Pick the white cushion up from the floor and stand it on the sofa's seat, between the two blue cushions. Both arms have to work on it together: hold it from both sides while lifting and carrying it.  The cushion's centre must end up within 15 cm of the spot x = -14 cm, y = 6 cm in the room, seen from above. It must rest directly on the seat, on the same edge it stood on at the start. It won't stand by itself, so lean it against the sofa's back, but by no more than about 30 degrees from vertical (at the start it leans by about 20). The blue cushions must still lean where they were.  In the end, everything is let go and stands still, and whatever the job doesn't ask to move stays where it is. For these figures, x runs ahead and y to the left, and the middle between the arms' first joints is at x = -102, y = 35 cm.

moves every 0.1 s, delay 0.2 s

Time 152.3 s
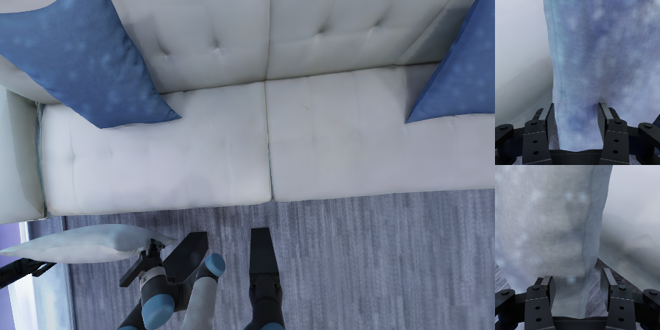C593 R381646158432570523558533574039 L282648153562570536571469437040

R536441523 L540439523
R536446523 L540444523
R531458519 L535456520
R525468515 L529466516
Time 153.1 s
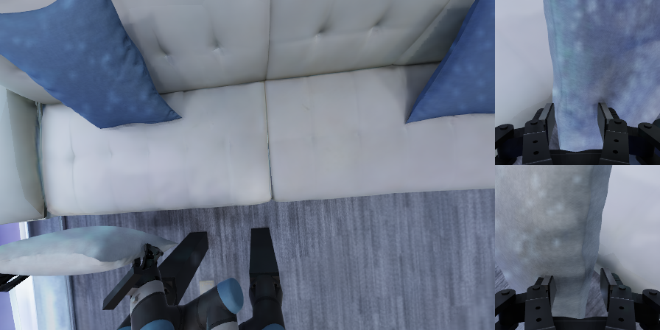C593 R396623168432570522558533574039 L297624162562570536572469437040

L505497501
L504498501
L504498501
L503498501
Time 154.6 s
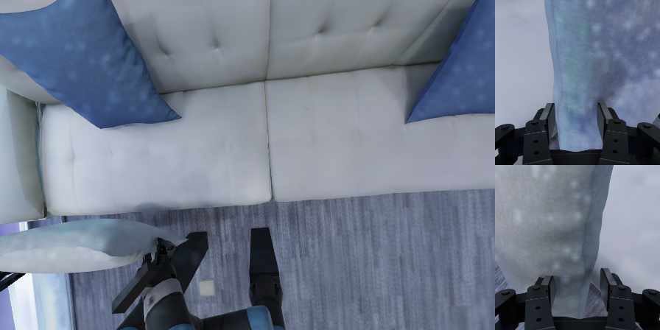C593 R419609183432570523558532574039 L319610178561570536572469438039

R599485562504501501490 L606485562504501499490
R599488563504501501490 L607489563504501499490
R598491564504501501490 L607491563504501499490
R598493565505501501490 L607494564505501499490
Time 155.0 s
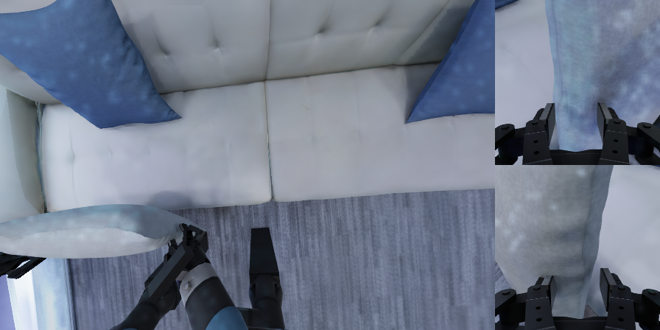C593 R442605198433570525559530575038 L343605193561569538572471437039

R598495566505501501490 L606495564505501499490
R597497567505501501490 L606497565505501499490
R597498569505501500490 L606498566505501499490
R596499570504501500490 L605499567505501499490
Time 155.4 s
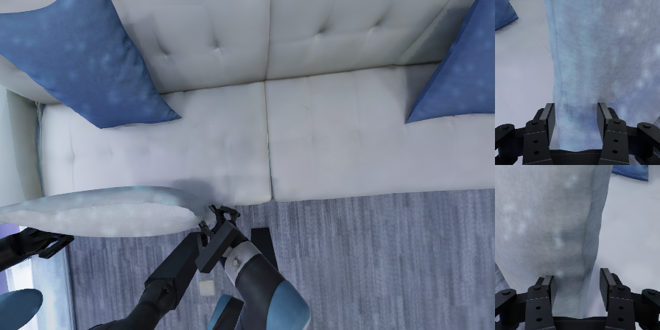C593 R466603214433569528560528575038 L367604209561568540572473436039

R595500571504501500490 L604499568505501499490
R594500573504502501490 L603499571505501499490
R592501575505502501490 L602498573505501499490
R590501578505502501490 L600498575505501499490
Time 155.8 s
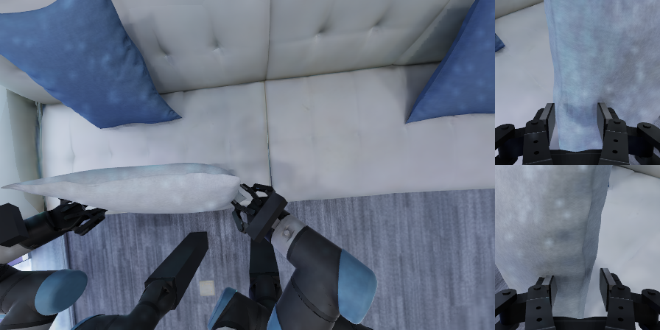C593 R490603231434568531561524575038 L390604226561567543572476435039

R589502580505501501490 L599498577505501500490
R585502583505501501490 L595499581505501500490
R582503586505501501490 L593499584505502500490
R577503591505501501490 L587499588505502500490
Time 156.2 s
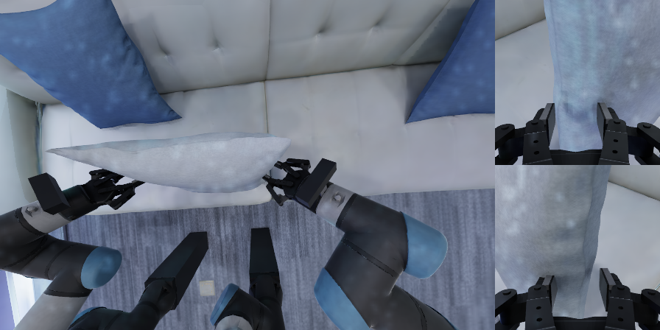C593 R512603249434567535562521575038 L413604244561565546573478435038

R572504595505501501490 L582499592505502499490
R563504601504500501490 L574500597505501499490
R556505605504500501490 L567500601505501499490
R545506609 L557501605504501500490
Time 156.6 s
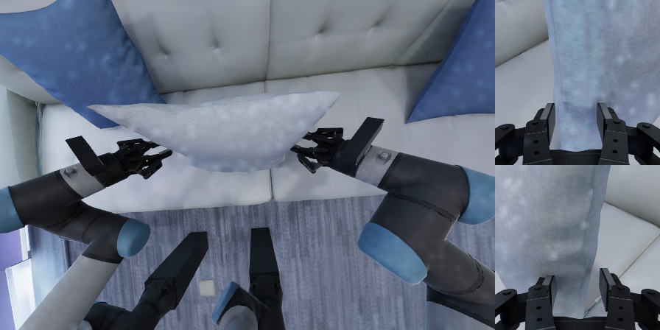C593 R529603268435565538563519575037 L430605263560564548573481434038

R536507611 L548502607503501500490
R525508609 L537503605
R516509606 L529504602
R508511598 L521507595
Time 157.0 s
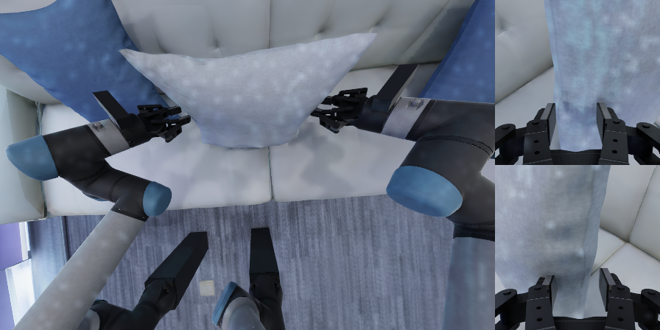C593 R545604296435564541563516576037 L445605292561562550572483433037

R502513592 L515508589
R497517582 L510512579
R493520573 L507516570
R491524561 L505520558
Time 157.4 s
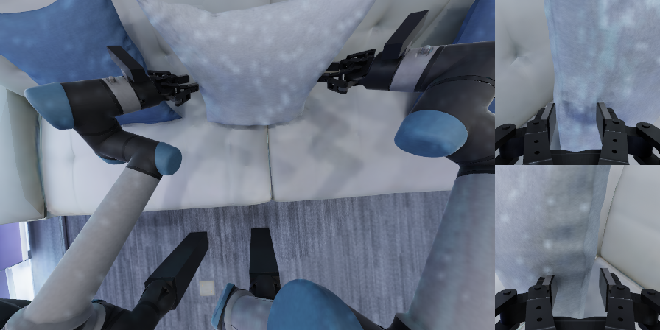C593 R549606318435564541563516576037 L450607313560562550572483433037

R490528551 L503524548
R490529539 L503524536
R490529529 L503524526
R490525520 L504520517
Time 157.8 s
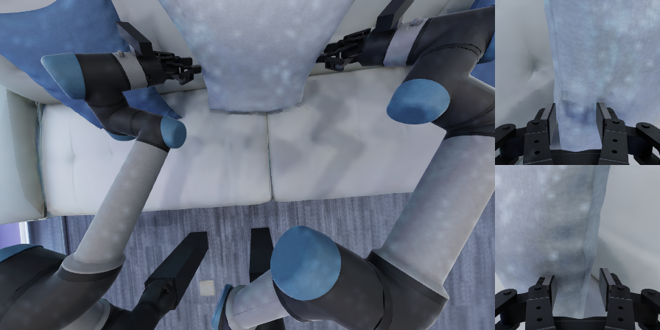C593 R549611336435564541563516576037 L450612331560562550572483433037

R491521514 L504516511
R491515509 L505510506
R491510506 L505505503
R491508503 L505503501
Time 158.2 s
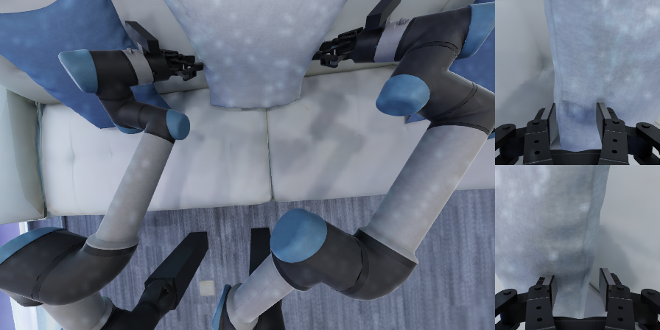C593 R549616341435564541564516576037 L449618337560562550572483433037

R491507502 L505502500
R491506502 L505502499
R491506501 L505502499
R491507501 L505502498
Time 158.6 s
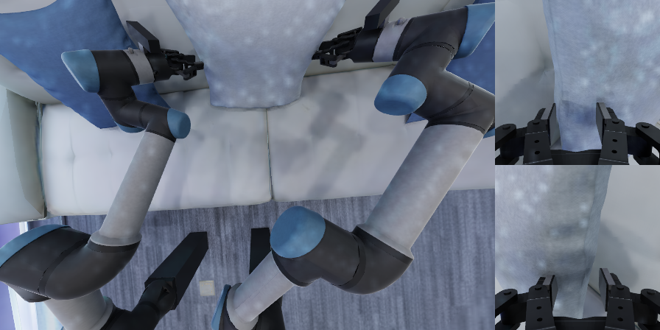C593 R549617342435564542564516575037 L449618337561561550572484433037

R491507501 L505502498
R492507501499499500540 L504502498500501500540
R493507501499499500540 L504502498500501500540
R494506501499499501540 L502501498500501500540
R496506501499499501540 L500501497500501500540
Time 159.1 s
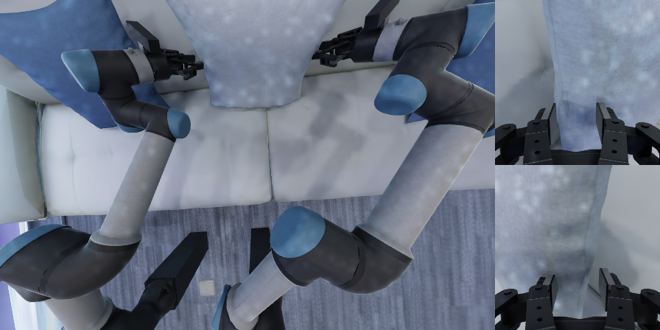C593 R549617342435564542564516575037 L449618338561561551572484433037

R504504498499499501540 L494499493500501500540
R511501496500499500528 L487496490500501500530
R519497486500499500514 L482491480500501500516
R524494477500499500508 L479486471500500500509
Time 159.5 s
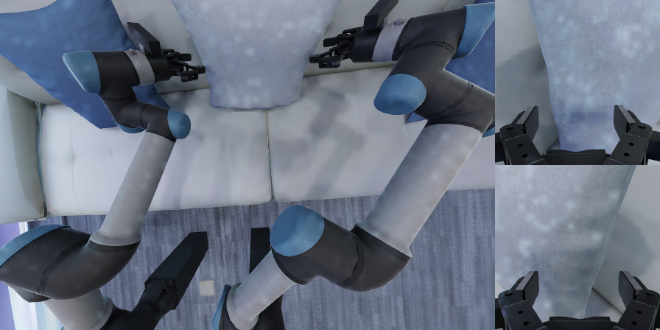C593 R549617342435563541563516576074 L449619337561562550572484433073

R526489463 L481481457500500500506
R526484451 L483478446
R524480437 L488474433
R522477426 L491472423
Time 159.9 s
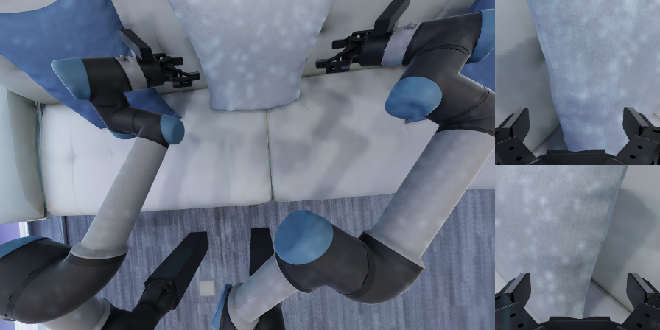C593 R553616339434564541563516576085 L445618332561562550572483433085

R519475418 L495471415
R517474412 L499470410
R513476416 L501472414
R511478422 L503474420
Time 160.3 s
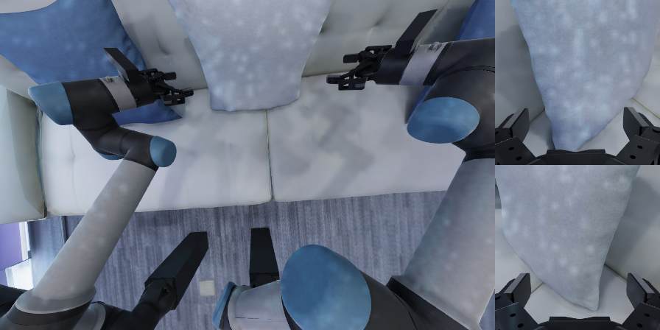C593 R560611321434563540563517576085 L442612314561562550572483433085

R508482438 L503479436
R506487453 L503483451
R504491469 L503488468
R502495482 L502491480
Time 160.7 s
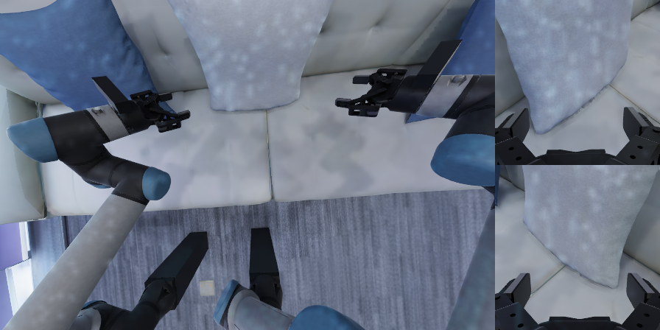C593 R563605303434563541563516576085 L442606295561562550572483433085

R501498490 L502494489
R500499495 L502495494
R500500497 L502496497
L502496498
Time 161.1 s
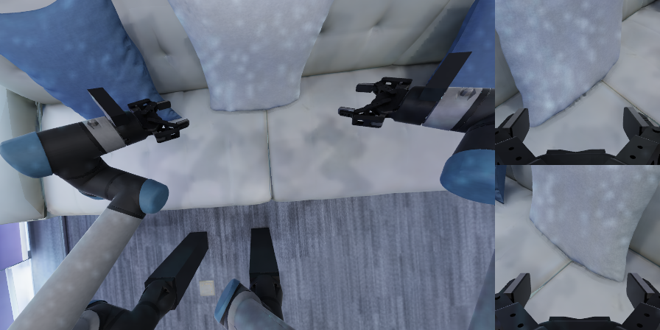C593 R564603297434563541563516576085 L442605289561562550572483433085

L502497498
L501498499
hold
hold
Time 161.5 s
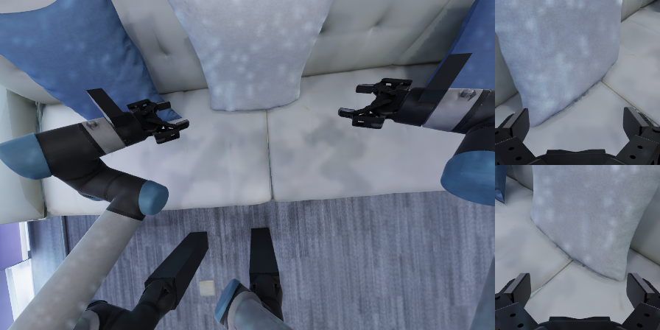C593 R564603297434563541563516576085 L442604289561562550572483433085

hold
hold
hold
hold
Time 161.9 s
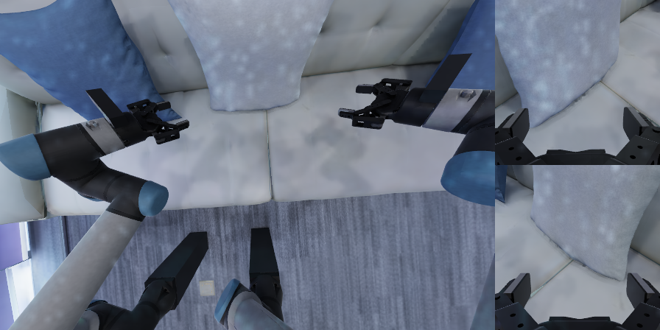C593 R564603296434563540563516576085 L443604289561562550572483432085

hold
hold
hold
hold
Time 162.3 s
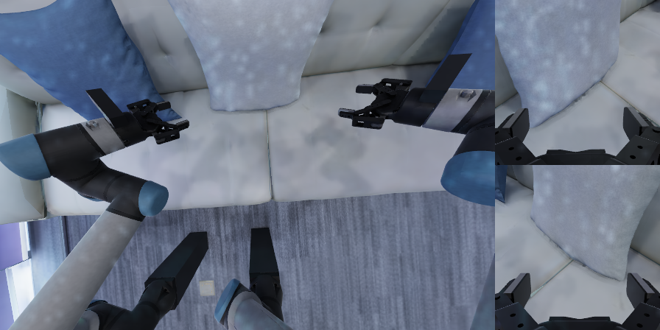C593 R564603296434563540563516576085 L443604289561562550572483432085

hold
hold
hold
hold
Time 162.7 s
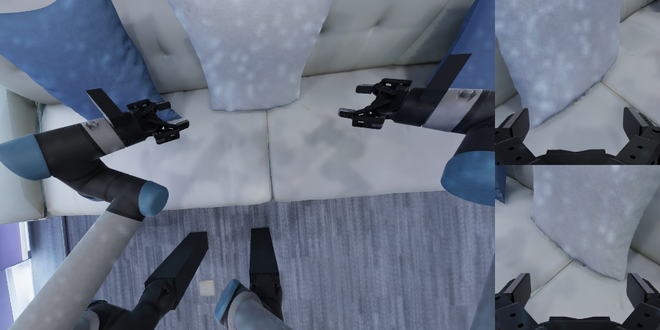C593 R564603296434563540563516576085 L443604289561562550572484432085

done
